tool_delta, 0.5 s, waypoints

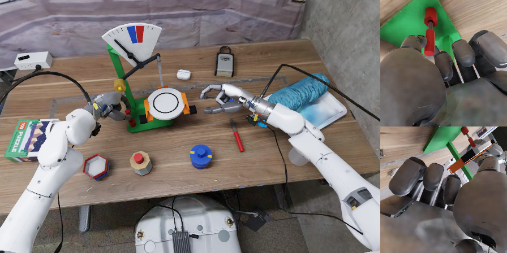R 52 635 459, -88 42 -20, 23 1 -97, 46, tips -48 -137 237, -46 -193 238, -14 -136 142, 7 -136 145, 23 -142 130. L -225 699 463, 32 94 10, -32 1 95, 12, tips -33 153 227, -34 176 229, -12 139 144, 10 141 147, 28 145 133. Camera 788, 0 86 50, 100 0 0

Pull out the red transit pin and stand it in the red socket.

R500500500500500500501t500500500i500500500m500500500 L505499515500500500488t500500500i500500500
